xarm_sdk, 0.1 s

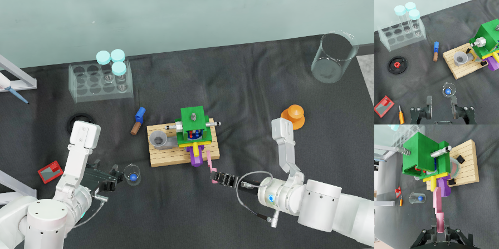R 423 -36 121, 51 60 -62, 1 -72 -69, 12. L 446 203 174, 66 -27 -71, -38 -93 0, 32. Camera 86 69 1083, 44 -5 -90, -11 -99 0
right.set_servo_cartesian([422.7, -36.4, 121.2, -131.7, -21.9, -22.1])
right.set_gripper_position(144)
left.set_servo_cartesian([446.5, 203.1, 173.9, -179.7, -45.1, -22.5])
left.set_gripper_position(386)

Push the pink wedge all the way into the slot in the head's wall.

right.set_servo_cartesian([430.7, -34.0, 118.3, -131.2, -21.5, -21.7])
right.set_gripper_position(0)
left.set_servo_cartesian([446.4, 203.3, 173.8, -179.7, -45.1, -22.5])
left.set_gripper_position(393)
